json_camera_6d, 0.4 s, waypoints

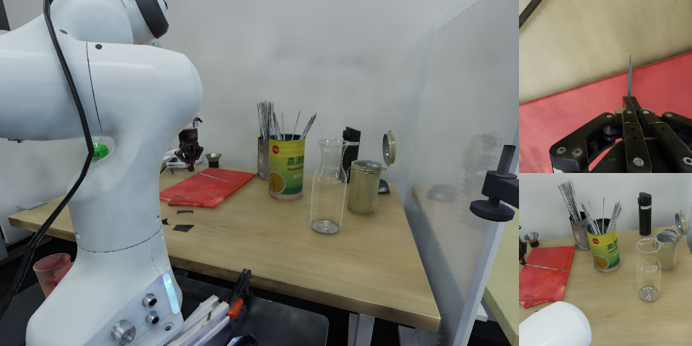R -283 -20 1116, 0 95 32, 63 -25 74, 3. Camera 386, 0 -95 -31
{"arm": {"position": [-0.283, -0.020, 1.116], "rotation": [-0.777, -0.203, 0.596, 0.630, -0.246, 0.737], "gripper": 0.003}}

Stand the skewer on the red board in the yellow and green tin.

{"arm": {"position": [-0.283, -0.028, 1.106], "rotation": [-0.768, -0.195, 0.610, 0.641, -0.241, 0.729], "gripper": 0.000}}
